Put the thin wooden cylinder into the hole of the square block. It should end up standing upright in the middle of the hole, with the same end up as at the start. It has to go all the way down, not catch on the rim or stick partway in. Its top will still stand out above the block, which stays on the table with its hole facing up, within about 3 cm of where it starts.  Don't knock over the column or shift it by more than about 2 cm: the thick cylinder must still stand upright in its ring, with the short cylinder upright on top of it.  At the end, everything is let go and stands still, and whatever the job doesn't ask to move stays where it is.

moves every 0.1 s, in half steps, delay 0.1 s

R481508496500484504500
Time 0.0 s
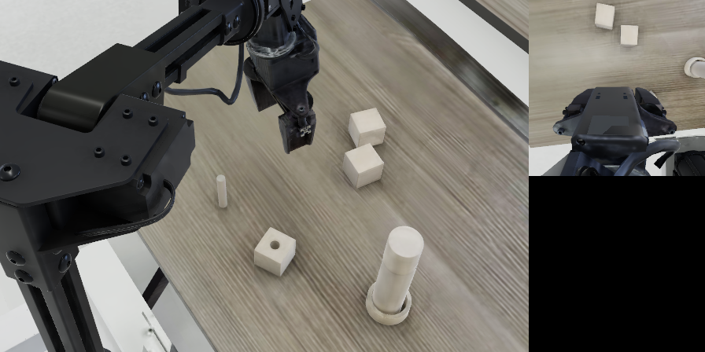C554 R505627356512599501454504589048

R462522485495468510500
R456522485495450510495
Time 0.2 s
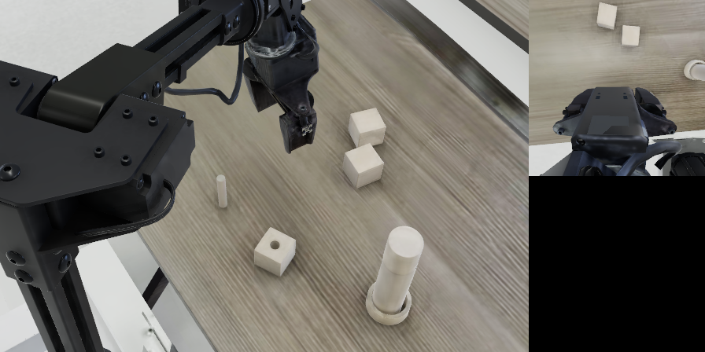C554 R504627356511599502448504586048

R454526481493440509495
R458526480493436509494
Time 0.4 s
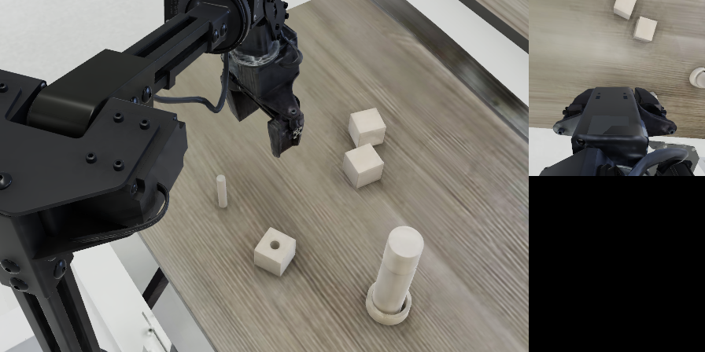C554 R500629355509600503432504573045

R458526480493434509500
R460528479493436509495
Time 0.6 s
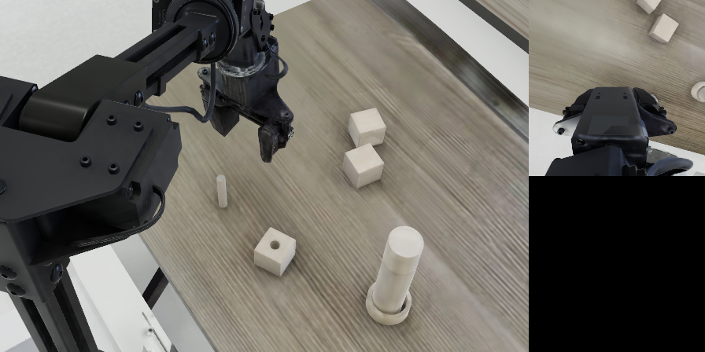C554 R496631353506600502413504549041

R461532481493438509500
R472534483495448508500
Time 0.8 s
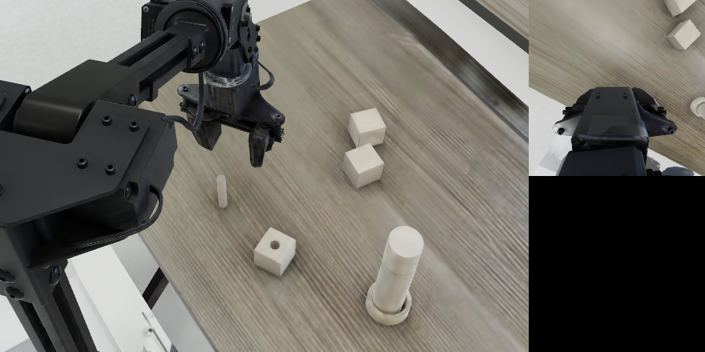C554 R493633352504600502406503533039

R482536486494456507500
R491532488493478505495
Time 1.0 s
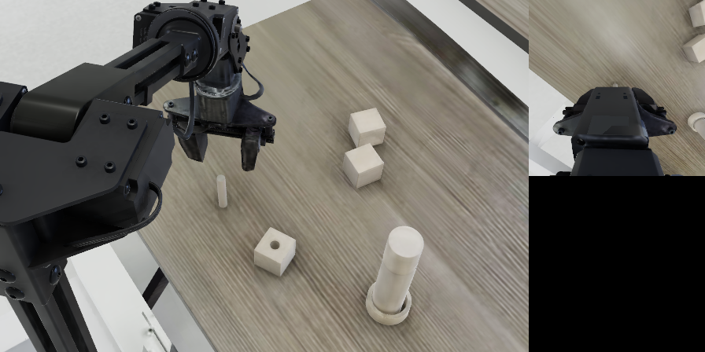C554 R491635352503600503401502511038

R492528490495494504495
R496522489494498502500
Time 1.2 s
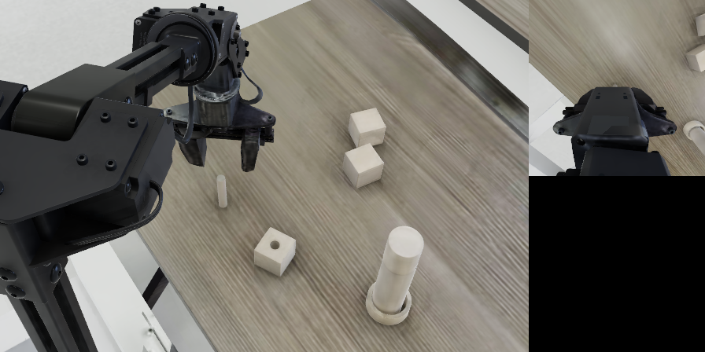C554 R491637352503600504400503509034

R499514487492496501500
R498510488492498501500
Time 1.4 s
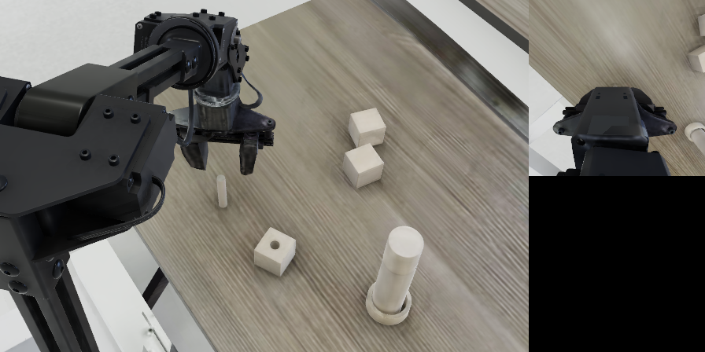C554 R491637352503600504400503509034

R496512489494500502500
R496512491494500502500
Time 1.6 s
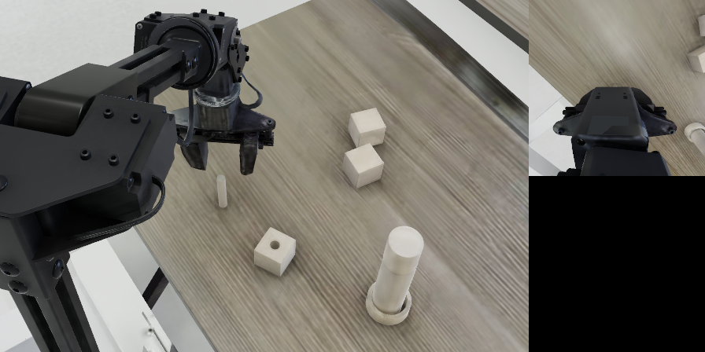C554 R491637352503600504400503509034

R496510489493498503500
R498512488493498503500
R496512491494500502500
R496512489494500502500
R496510489494500502500
R496510489493498503500
R496510489494498502500
R496512489494500502500
R496512489493500503500
R496510489493500503500
R496512489494498502500
R496512491494498502500
R496510489493500503500
R496510489494500502500
R496512489494500502500
R496510489494498502500
R496510489493498503500
R496510489494500502500
R496512489494500502500
R496510489494498502500
R496510489493498503500
R496510489494500502500
R494520483494500502500
R491526476494498502500
R490534474493498503500
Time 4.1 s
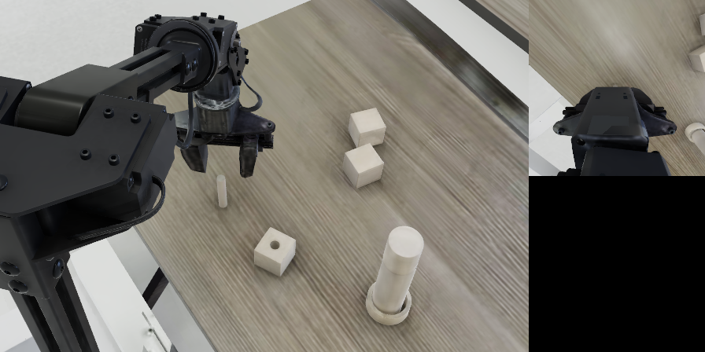C554 R490638351503600504400503508034

R492536479494500502500
R494534483494500502495
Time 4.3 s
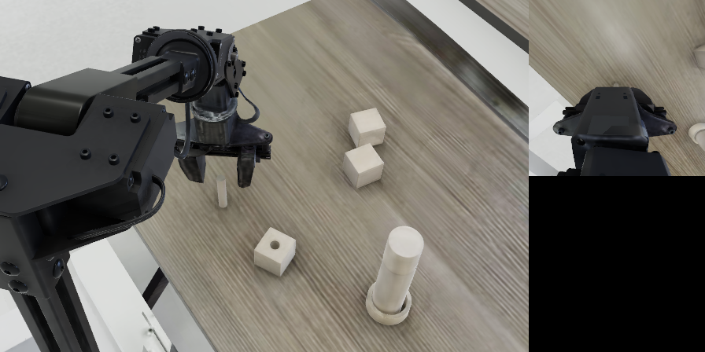C554 R490640350503600504400503508034

R494530485493500503495
R495522487493500503492
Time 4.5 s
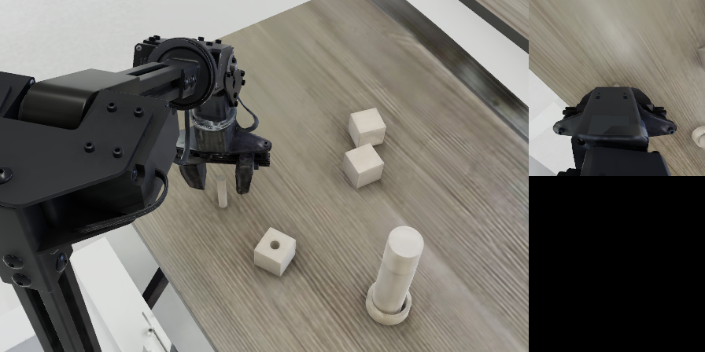C554 R490643350503600504400503508031

R495518487493500503494
R495516487493500503472
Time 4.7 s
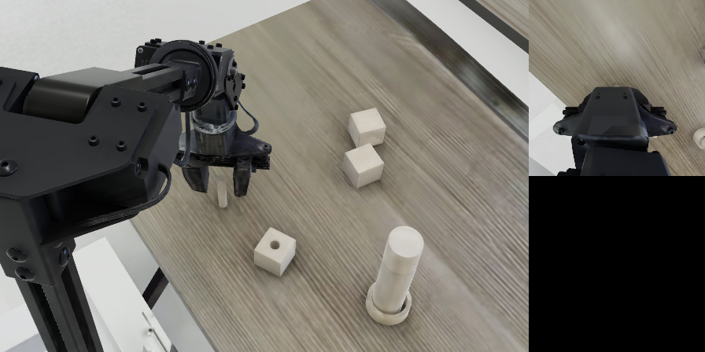C554 R490644350503600504400503508026

R496514489494498502475
R495512487494500502488
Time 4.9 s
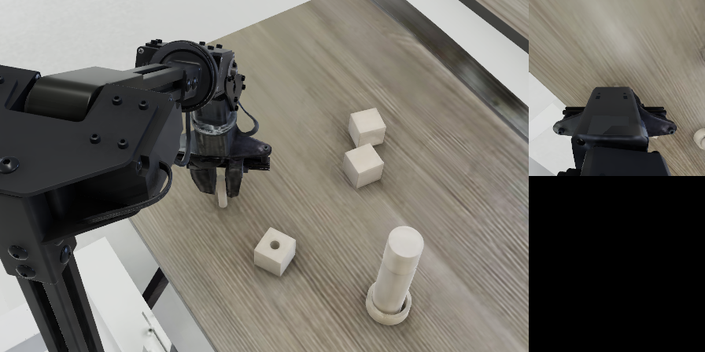C554 R490644350503600503400503508009

R495512487494500502493
R495512487494498502493
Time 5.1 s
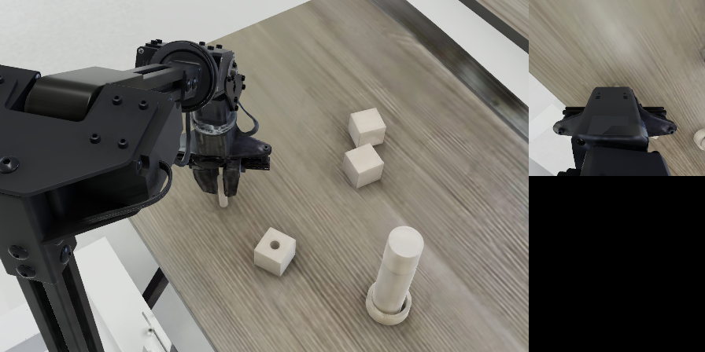C554 R490644350503600504400503508007

R495512487494500502493
R495512487494500502493
R495512487494500502493
R495512487493500503493
R495512487494500502493
R495512487494500502493
R495512487494500502493
R495512487494500502493
R495512487494500502493
R495512487494500502493
R495512487494500502493
R495512487494500502493
R495512487494500502493
R496510489494500502493
R496508491494500502493
R496484491494500502493
R496460491
R505432485491500505493
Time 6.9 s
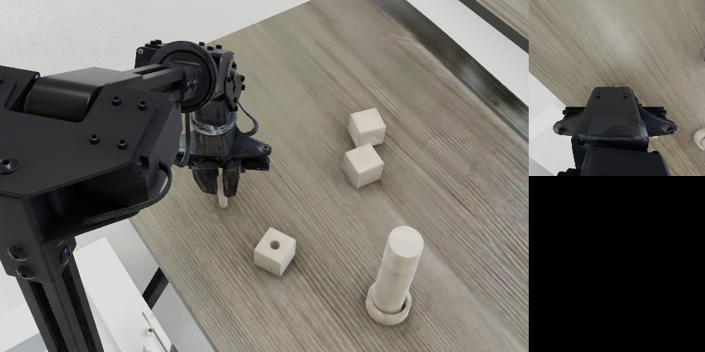C554 R489643348502600499400502508007

R516408485491500505493
R546428470490500508493
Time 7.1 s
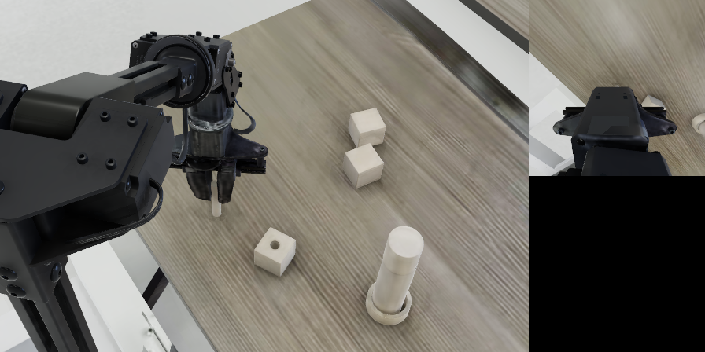C554 R489638345501600494400501506007

R571458451488504509493
R571490445483508511493
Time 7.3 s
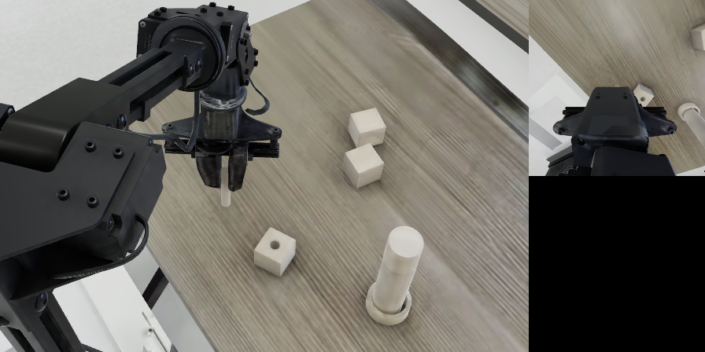C554 R493632341499599490400499504007

R558506455483506511493
R534520472485504510493
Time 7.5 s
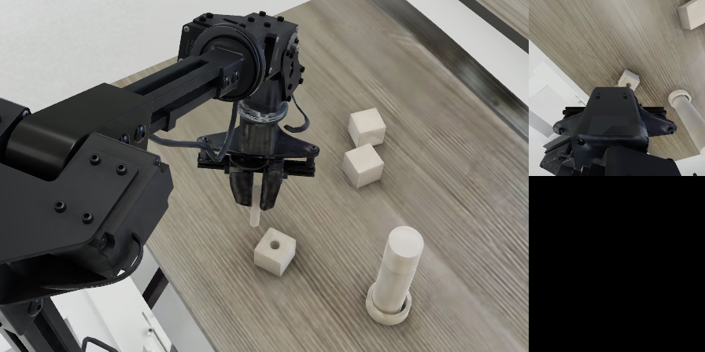C554 R501632336495599484400496506007

R517528487486506508493
R507522495491502505493
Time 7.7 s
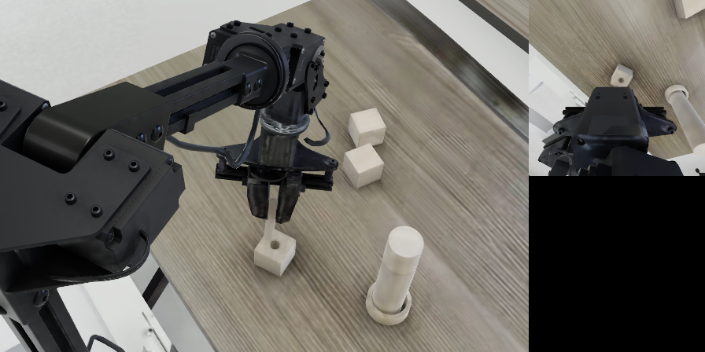C554 R502635334492597479400493507007

R504514499
R504504500
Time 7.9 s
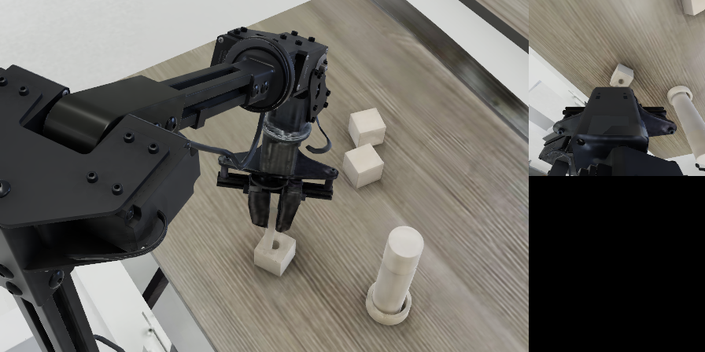C554 R502636334491597477401492507007

R504502499
R505500496
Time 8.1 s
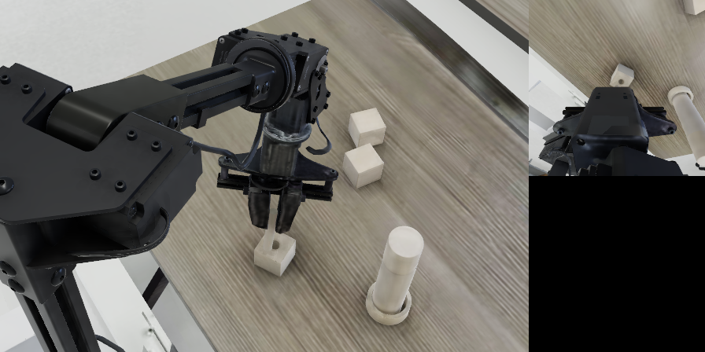C554 R502636334491597477401492507007

R506500498
R504500499
R504500499
R504500499
R504498499
R504498499
R504500499
R504500499
R504498499
R506500498
R504500499
R504500499
R504500499
R504498499
R504498499
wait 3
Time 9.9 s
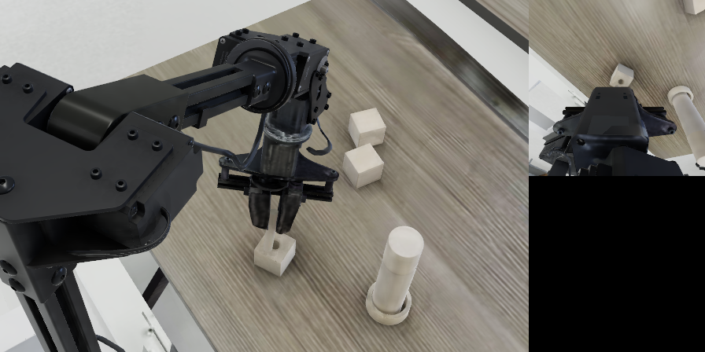C554 R502636334491597477401492508007

hold
hold
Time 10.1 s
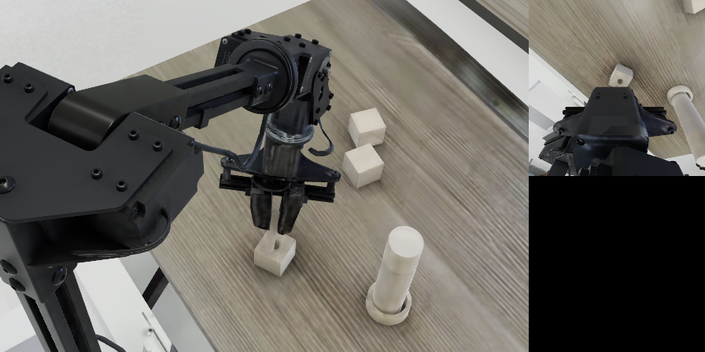C554 R503636334491597477401492508007

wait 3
R504500505
R505500509
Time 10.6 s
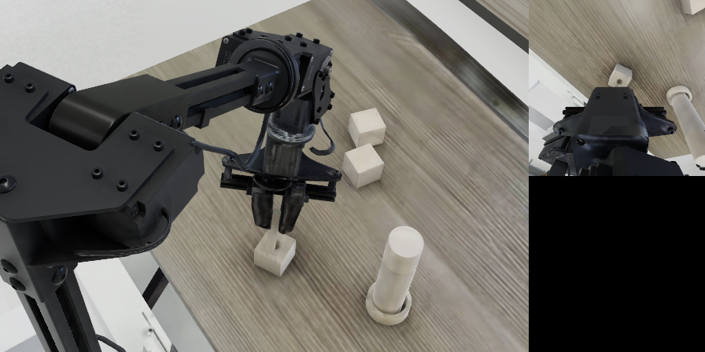C554 R503636334491597477401492508007

R505500509
R502500506
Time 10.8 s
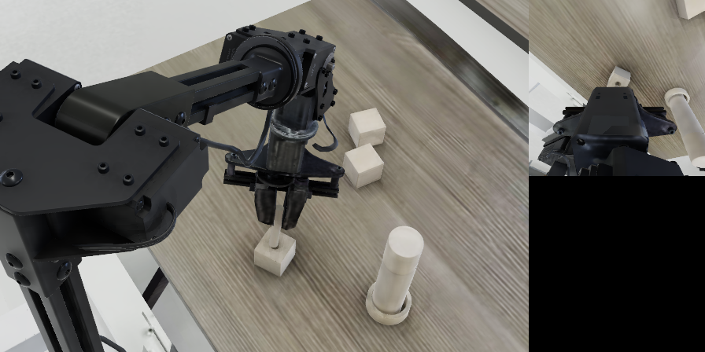C554 R504636335491597478401492508007

hold
hold
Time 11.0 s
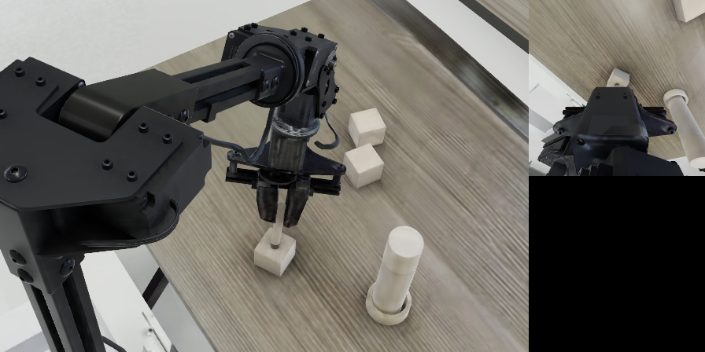C554 R504636336491597478401493508007

hold
R496504495
R493508494
R491510493498498501493
R493506494
R495504498
R495504498
R495504498
R495504498
R495504498
R497504497
R497504497
R497502497
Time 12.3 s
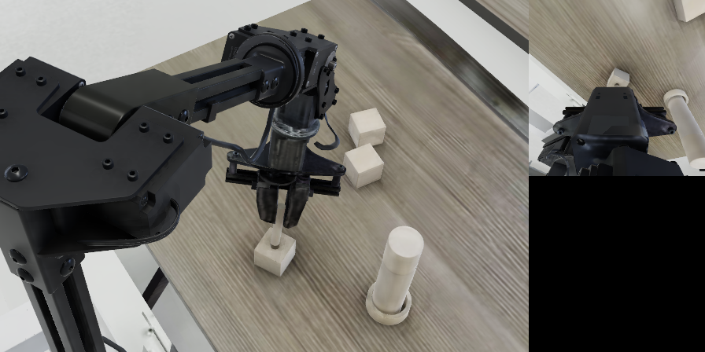C554 R504636335491597478401492508007

R497502497
hold
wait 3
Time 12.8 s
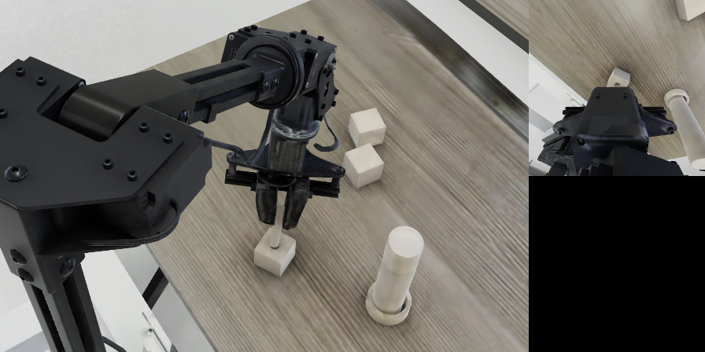C554 R504636335491597477401492508007

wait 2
R498504501
R497508499
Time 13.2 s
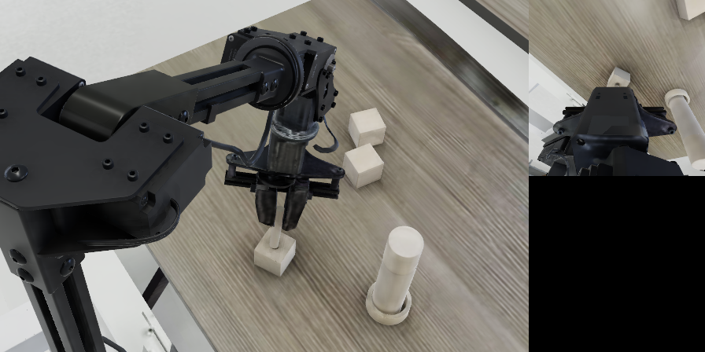C554 R504637335491597478401492508007

R497512499
R499514498
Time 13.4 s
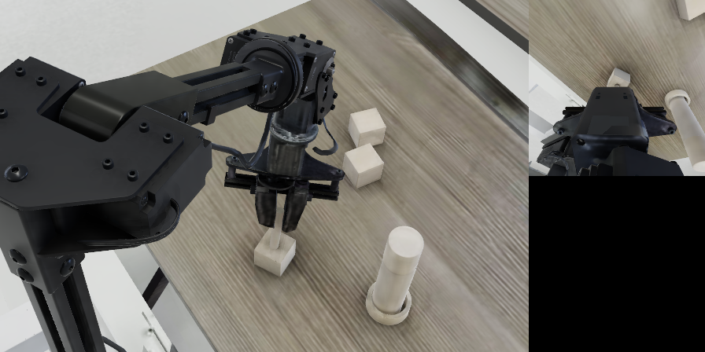C554 R504637335491597478401493508007

R499510496507500497493
R498504494515500494493
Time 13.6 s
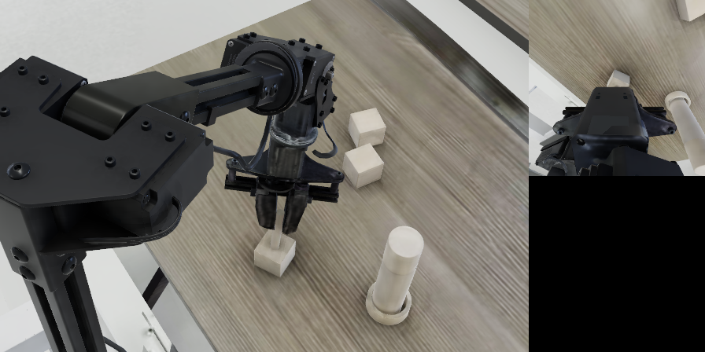C554 R504638335492597479401493508007

R497502493522500490493
R495502491525500488493
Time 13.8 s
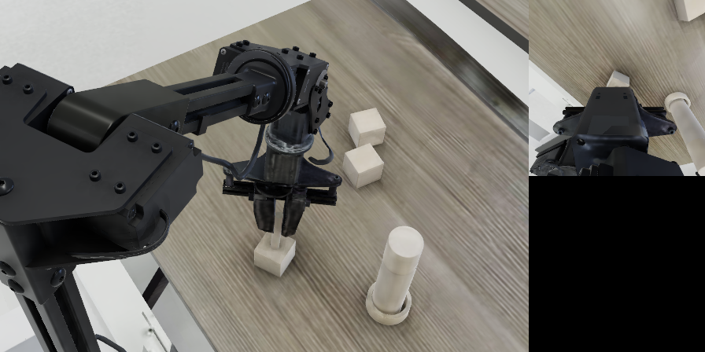C554 R503639335495599485400496507007

R495504491526498490493
R494508489522500491493
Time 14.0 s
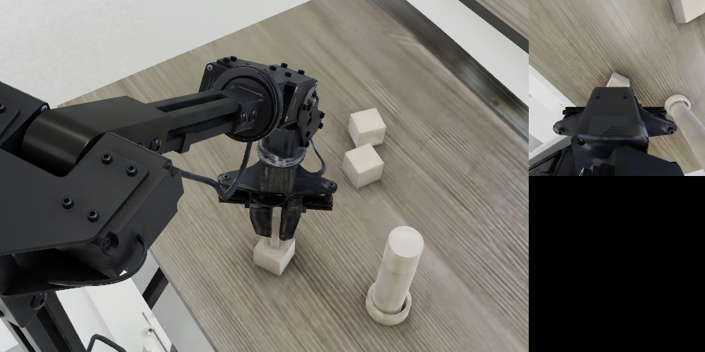C554 R503640334499600494400499505007

R498508494513502495493
R501510497
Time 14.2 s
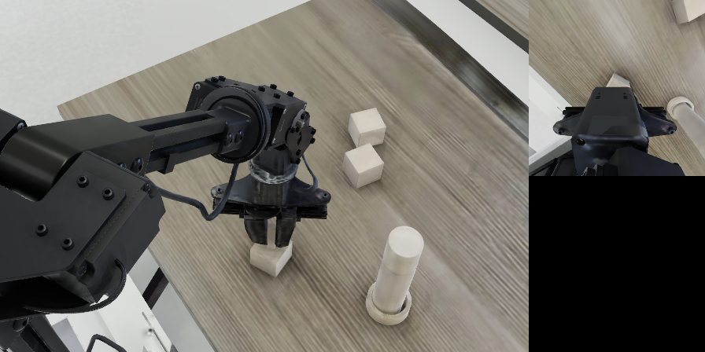C554 R502641333501600500400501505007

R502512499
R501514497
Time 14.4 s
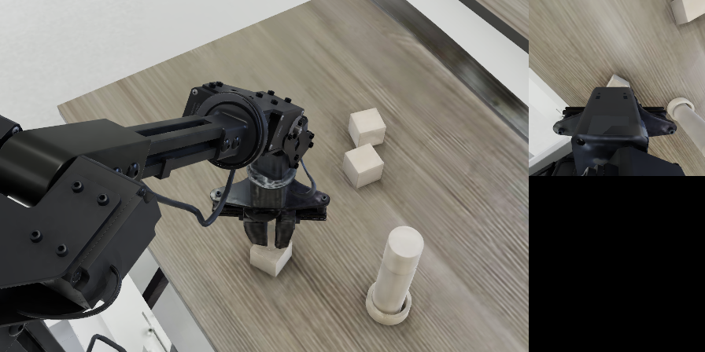C554 R502641334502600502400502505007

R501514497
R501514497
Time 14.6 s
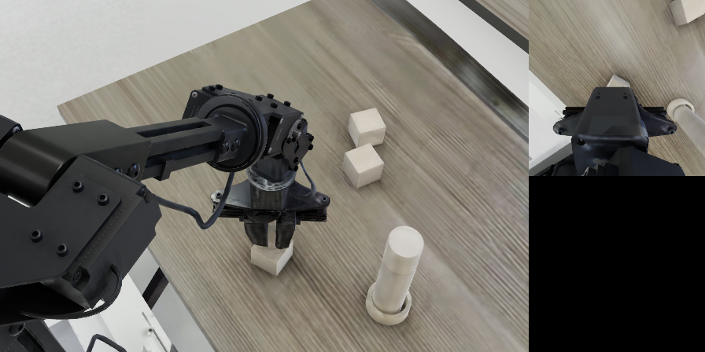C554 R502642334503600503400503505007

R501514497
R501514497
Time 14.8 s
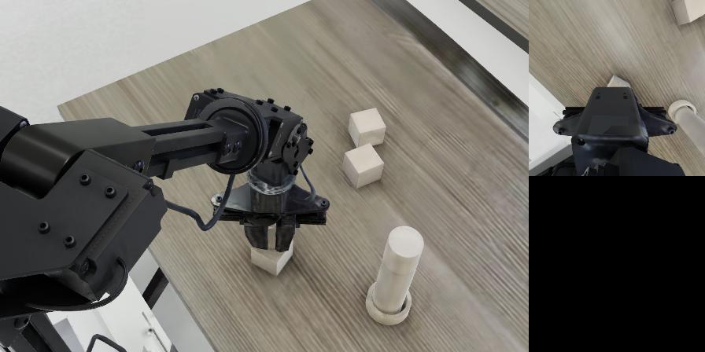C554 R502643334503600503400503505007

R501516497
R501518497
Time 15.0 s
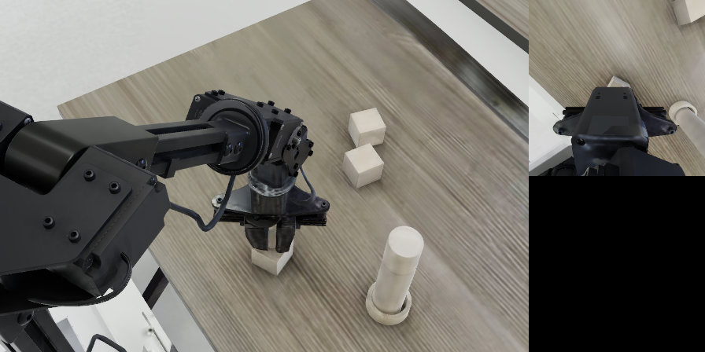C554 R502644334503600504400503505007

R500500500500500500493
R500500500
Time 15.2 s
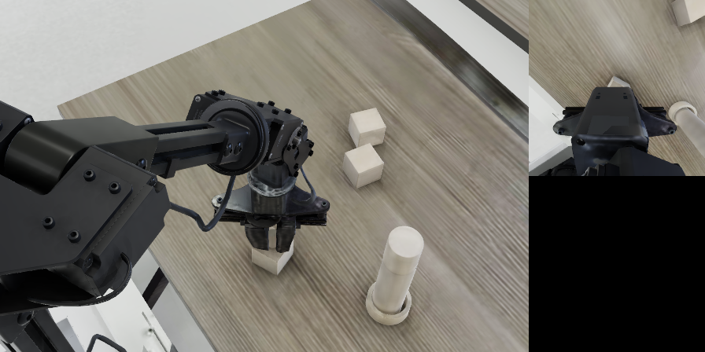C554 R502644334503600504400503505007

hold
R499504498
R499504498500500500515
R499504498498500501515
R499504498498500501512
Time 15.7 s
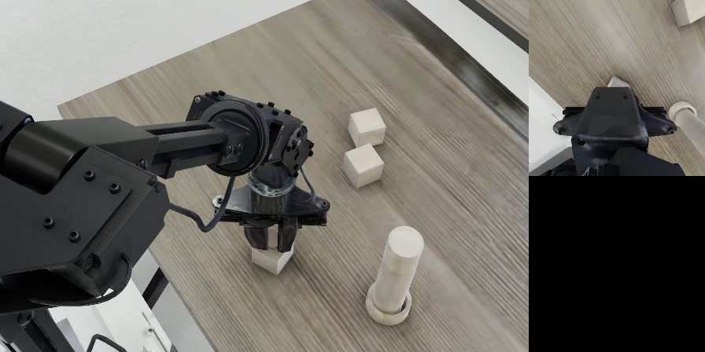C554 R502644334503600504400503505014

hold
hold
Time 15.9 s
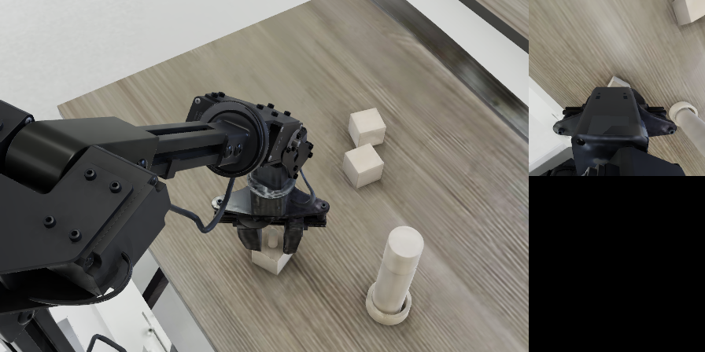C554 R502644334503600504400503505021

hold
hold
R500484500500500500510
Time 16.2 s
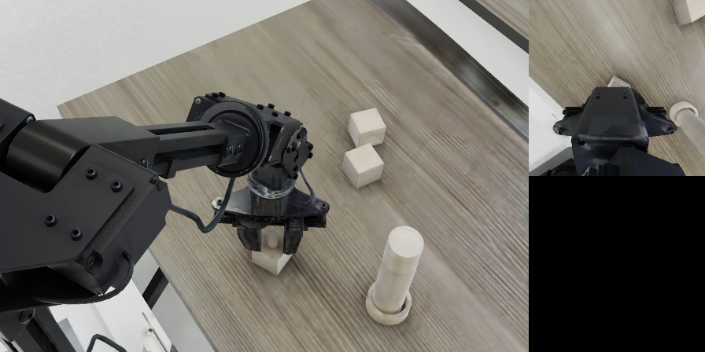C554 R502645334503600504400503505021

R499466498500500500510
R499446498500500500515
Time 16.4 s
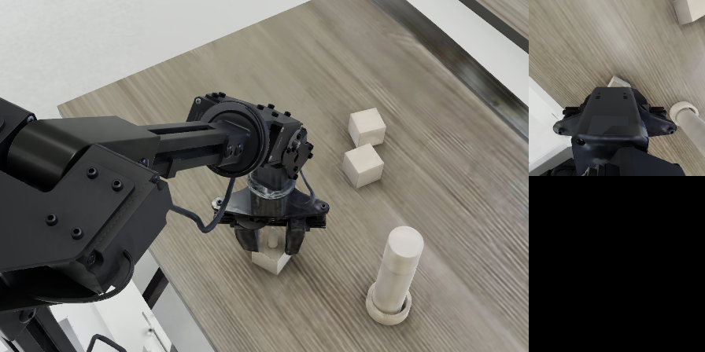C554 R502644333501600501400501505030

R499432496502500499511
R498440494506502498509
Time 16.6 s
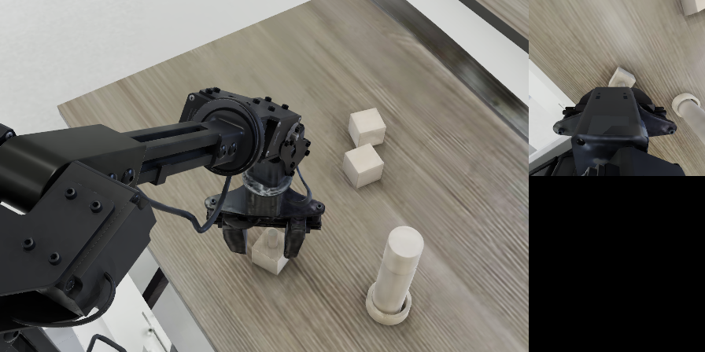C554 R500639331500600500400500504039

R493454488506502498500
R494472485
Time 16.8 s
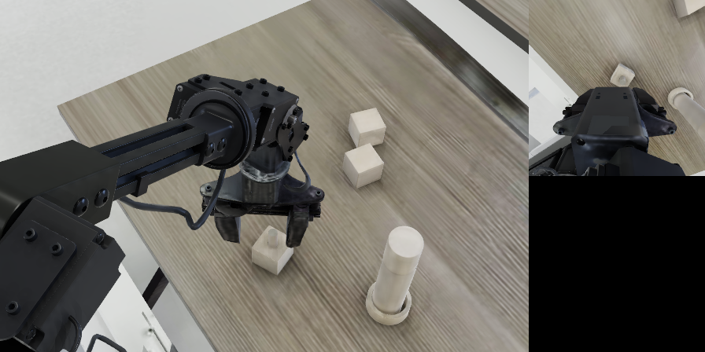C554 R500635331501600501400501504042

R496484489
R499492492
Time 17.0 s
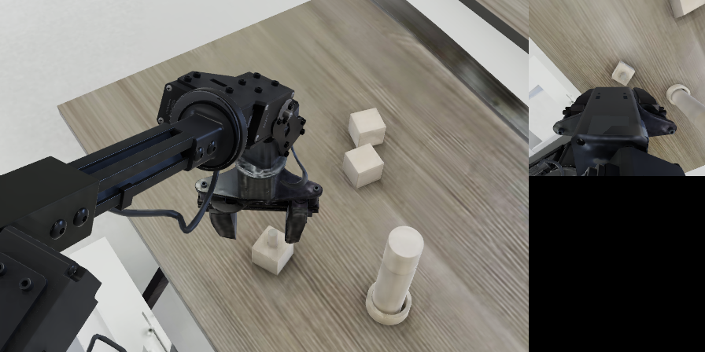C554 R500633330501600503400501504043

R501494497
R501494497
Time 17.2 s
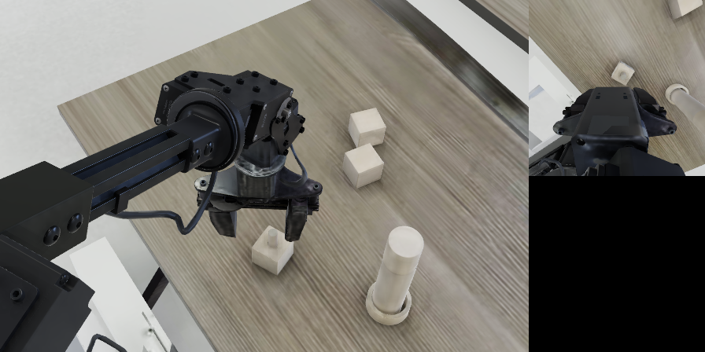C554 R500632330502600503400502504043

R502494499
R501494497
R502494499
R502494499
R502494499
R501496497
R501496497
R502496499
R502496499
R502496499
R502496499
R502496499
R502496499
hold
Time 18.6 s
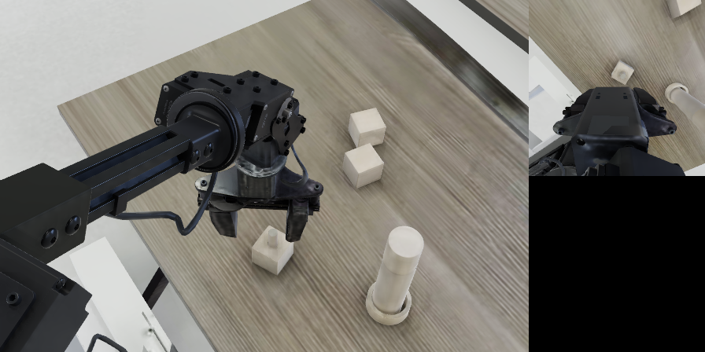C554 R500632330502600504400502505043

hold
hold
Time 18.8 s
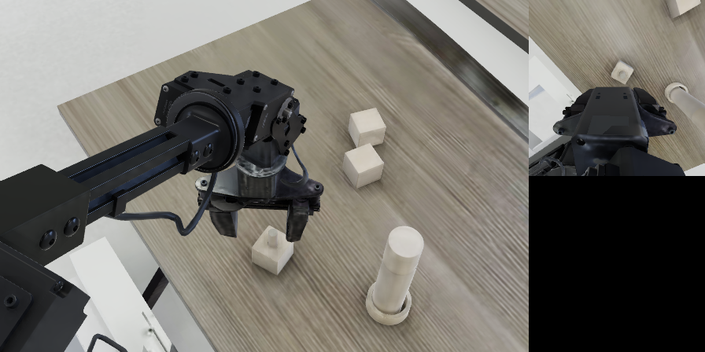C554 R500632330502600504400502505043

hold
hold
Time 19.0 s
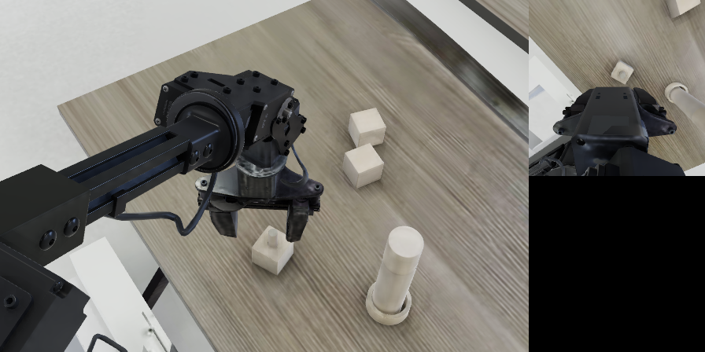C554 R500631330502600504400502505043

hold
hold
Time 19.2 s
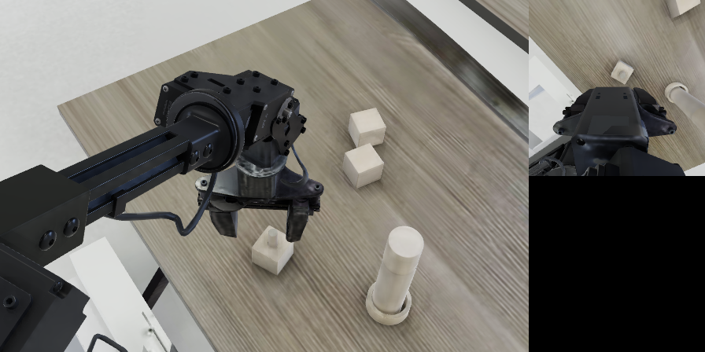C554 R500631330502600504400502505043

hold
hold
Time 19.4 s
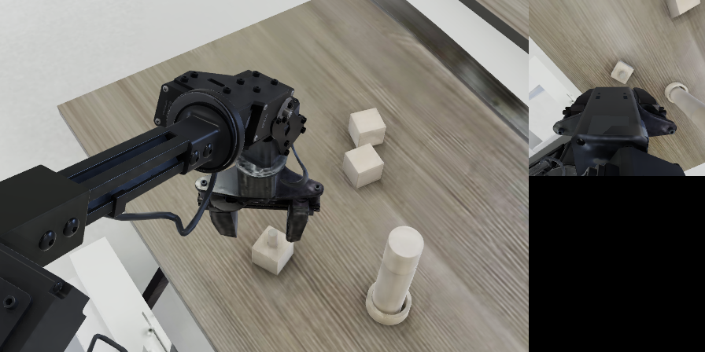C554 R500631330502600504400502505043

hold
hold
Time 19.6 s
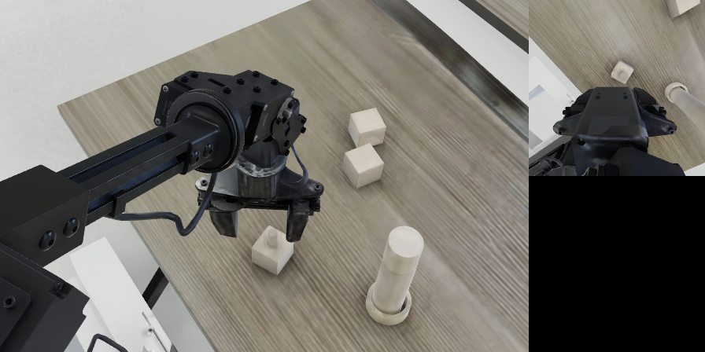C554 R500631330502600504400502505043

hold
hold
